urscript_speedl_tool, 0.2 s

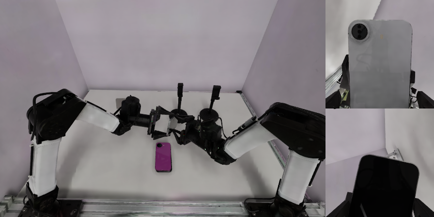R 64 521 492, -65 15 75, -9 96 -27, 77. L 33 506 476, 99 14 -7, 16 -88 45, 94. Camera 661, 0 66 75, 100 -1 0

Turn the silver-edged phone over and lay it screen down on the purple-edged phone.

speedl(in_tool([0.000, 0.000, 0.000, 0.00, 0.00, 0.00]), a=5) # right
rq_move(97) # right
speedl(in_tool([0.000, 0.000, 0.000, 0.00, 0.00, 0.00]), a=5) # left
rq_move(98) # left
